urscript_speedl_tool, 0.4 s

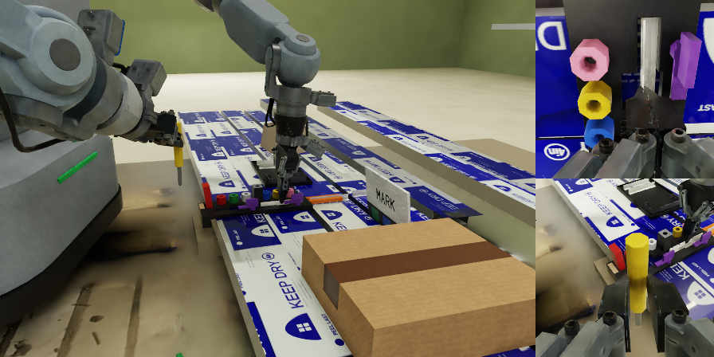R -146 172 637, 22 49 84, 97 0 -26, 13. L 31 353 836, -9 100 -4, 26 -2 -96, 0. Camera 448, 0 34 94, 100 0 0

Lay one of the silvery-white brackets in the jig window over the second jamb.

speedl(in_tool([0.000, 0.000, 0.000, 0.00, 0.00, 0.00]), a=5) # right
rq_move(255) # right
speedl(in_tool([0.003, 0.002, 0.000, 0.00, 0.00, 0.01]), a=5) # left
rq_move(255) # left
